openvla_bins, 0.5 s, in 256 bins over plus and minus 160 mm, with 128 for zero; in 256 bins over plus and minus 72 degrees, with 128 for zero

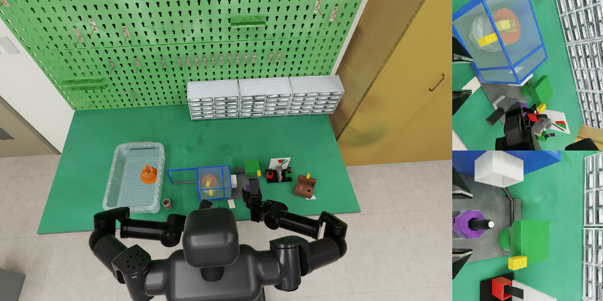R 129 213 1403, -6 -31 95, 100 -8 4, 57. L -55 278 1252, 36 -33 87, 90 36 -23, 30. Camera 1425, -1 -53 -85

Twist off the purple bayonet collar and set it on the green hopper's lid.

127 124 141 128 128 128 138 128 128 128 128 128 128 71
